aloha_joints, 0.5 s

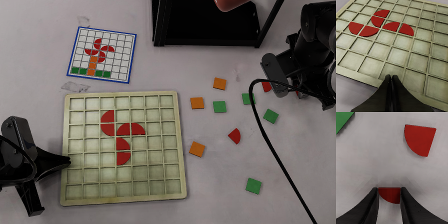R joints 0 125 -85 -9 54 -100, 416 -358 14, 5 -17 -98, 96 27 0, 23. L joints -5 119 -22 64 -59 -7, 251 111 15, 30 -78 -55, -93 -37 2, 0. Camera 5 -1 702, 45 -10 -89, -3 -99 10
[-0.093, 2.082, -0.385, 1.119, -1.025, -0.115, 0.00, -0.002, 2.188, -1.475, -0.161, 0.938, -1.749, 0.23]

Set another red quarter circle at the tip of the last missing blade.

[-0.096, 2.104, -0.374, 1.112, -0.927, -0.119, 0.00, 0.050, 2.130, -1.450, -0.119, 0.939, -1.561, 0.12]
